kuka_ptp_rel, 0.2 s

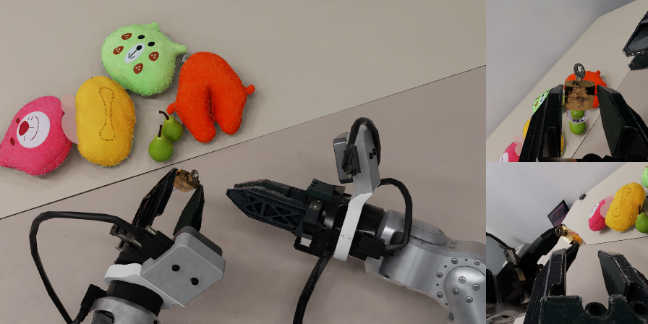R joints -11 -19 -9 -18 70 50 8, 326 -53 117, 68 74 -3, 48 -47 -75, 26. L joints -30 32 -40 -12 -2 11 -1, 349 -5 123, 75 -66 -2, -53 -59 -61, 24. Camera 76 47 682, 44 -18 -88, -38 -93 0

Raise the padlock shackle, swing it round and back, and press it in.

R: PTP_REL {A1 -0.39, A2 1.18, A3 -2.02, A4 0.91, A5 5.52, A6 2.51, A7 -4.47}
R: GRIP(26.4)
L: PTP_REL {A1 -2.65, A2 2.56, A3 -5.37, A4 -0.23, A5 17.42, A6 2.12, A7 0.47}
L: GRIP(0.0)
